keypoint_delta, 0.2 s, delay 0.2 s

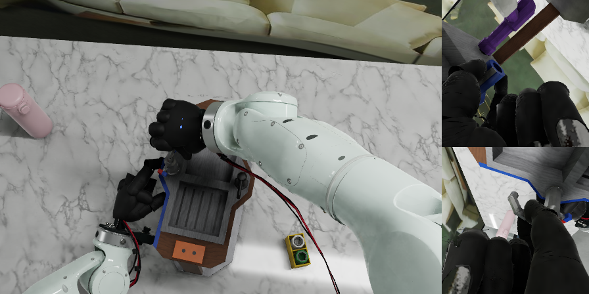R -84 800 295, -20 94 -28, 82 0 -57, 5, tips 25 -141 180, 15 -154 178, -10 -138 116, 10 -132 107, 20 -121 92. L -99 929 272, 94 -18 29, -29 2 96, 22, tips 0 137 191, 2 170 195, -10 135 108, 3 134 100, 19 124 93. Camera 1122, 0 94 34, 100 0 0

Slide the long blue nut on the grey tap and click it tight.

R515499484491501520475501517t500500500r500500500 L505500489497498501488498543t500500500i500500500
